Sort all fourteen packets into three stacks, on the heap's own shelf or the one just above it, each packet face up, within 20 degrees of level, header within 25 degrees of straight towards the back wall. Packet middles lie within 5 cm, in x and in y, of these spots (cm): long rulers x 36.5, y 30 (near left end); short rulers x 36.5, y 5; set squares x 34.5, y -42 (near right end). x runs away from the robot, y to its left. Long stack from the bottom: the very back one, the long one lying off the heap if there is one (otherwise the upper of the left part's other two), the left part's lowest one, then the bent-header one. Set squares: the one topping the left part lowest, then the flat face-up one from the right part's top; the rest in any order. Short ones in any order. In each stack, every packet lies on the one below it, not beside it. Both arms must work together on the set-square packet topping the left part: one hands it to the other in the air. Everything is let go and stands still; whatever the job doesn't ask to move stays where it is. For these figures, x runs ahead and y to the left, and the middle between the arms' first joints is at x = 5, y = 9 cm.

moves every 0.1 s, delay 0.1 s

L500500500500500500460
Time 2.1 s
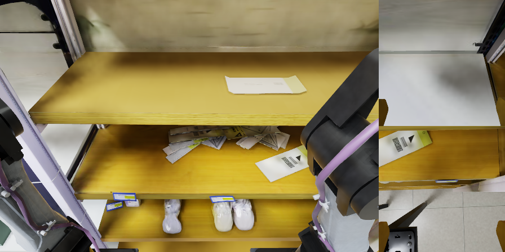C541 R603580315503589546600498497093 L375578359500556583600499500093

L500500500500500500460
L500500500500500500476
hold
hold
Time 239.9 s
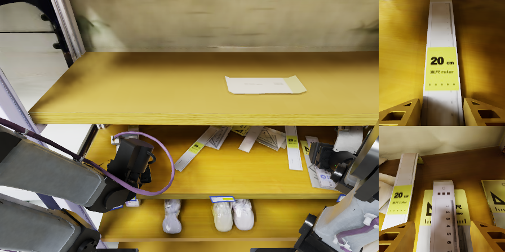C541 R596617359516544589598502482045 L456627354484557581598501518034

L498502498
L499501498
hold
hold
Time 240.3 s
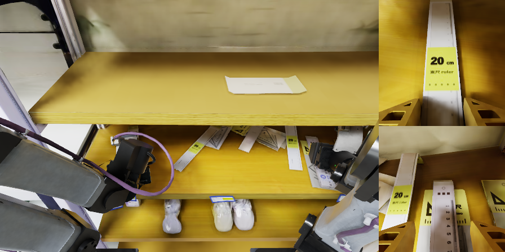C541 R596617359516544589598502482045 L456628354484557580598501519034

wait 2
L502500500
L503501501
L503502501
L502503501
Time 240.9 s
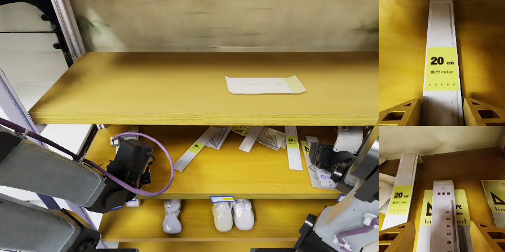C541 R596617359516544589598502482045 L456628354484558580598501519034

L502503501
L501503501
L501502500
L501502500
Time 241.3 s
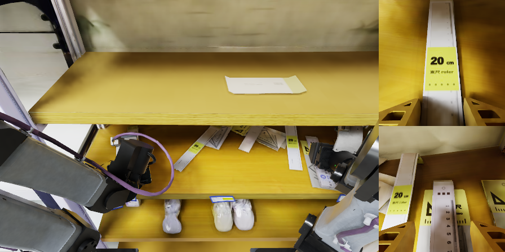C541 R596617359516544589598502482045 L456628354484557580598500520035

L501502500499501502514
L501502500499501502512
L501501500500501501508
L502499501
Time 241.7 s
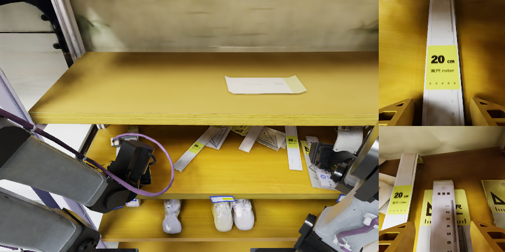C541 R596617359516544589598502482045 L456629354483558580598501520046

L502498501
L501498502
L501491502503500500500
L501483502504500501500
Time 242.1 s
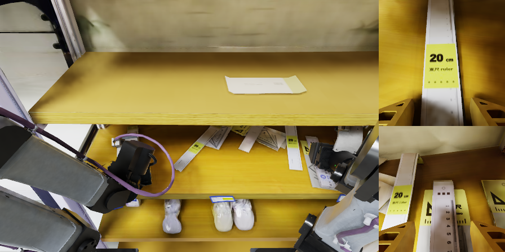C541 R596617359516544589598502482045 L456629354484558580598501519046

L500476502506500501500
L499472502507499502500
L498472502506498503500
L498472501506498503500
